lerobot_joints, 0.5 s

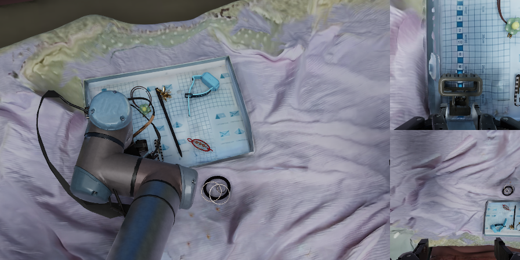R joints 45 -127 111 -94 -69 -40, 375 -333 456, 48 2 -88, 0 100 2, 88. L joints 65 -64 104 -130 -85 156, 596 173 76, 2 8 -100, 0 -100 -8, 38. Camera 126 94 1396, 36 -8 -93, -21 -98 0
{"right_j1.pos": 45.2, "right_j2.pos": -127.0, "right_j3.pos": 111.1, "right_j4.pos": -94.3, "right_j5.pos": -69.4, "right_j6.pos": -40.3, "right_grip.pos": 100, "left_j1.pos": 65.1, "left_j2.pos": -63.6, "left_j3.pos": 103.6, "left_j4.pos": -129.6, "left_j5.pos": -85.4, "left_j6.pos": 155.7, "left_grip.pos": 43}

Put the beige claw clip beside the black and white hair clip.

{"right_j1.pos": 45.2, "right_j2.pos": -127.0, "right_j3.pos": 111.1, "right_j4.pos": -94.3, "right_j5.pos": -69.4, "right_j6.pos": -40.3, "right_grip.pos": 100, "left_j1.pos": 65.2, "left_j2.pos": -63.2, "left_j3.pos": 104.2, "left_j4.pos": -130.6, "left_j5.pos": -85.4, "left_j6.pos": 156.1, "left_grip.pos": 60}
